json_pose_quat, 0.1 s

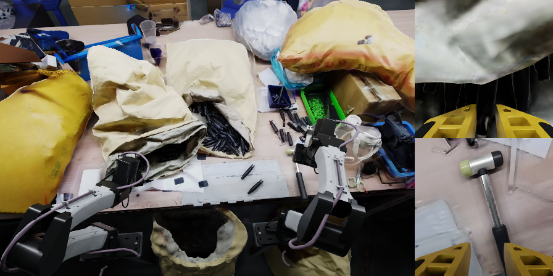R 237 -413 121, 30 -11 -95, -35 -94 0, 26. L 270 257 32, 64 11 -76, 6 -99 -9, 14. Camera -130 -25 922, 52 -4 -85, -8 -100 0
{"right": {"position": [0.237, -0.413, 0.121], "rotation": [0.029, 0.972, -0.173, 0.158], "gripper": 0.026}, "left": {"position": [0.270, 0.257, 0.032], "rotation": [0.054, -0.938, -0.015, -0.341], "gripper": 0.014}}

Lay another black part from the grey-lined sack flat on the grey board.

{"right": {"gripper": 0.025}, "left": {"position": [0.257, 0.256, 0.047], "rotation": [0.040, -0.929, -0.013, -0.369], "gripper": 0.000}}
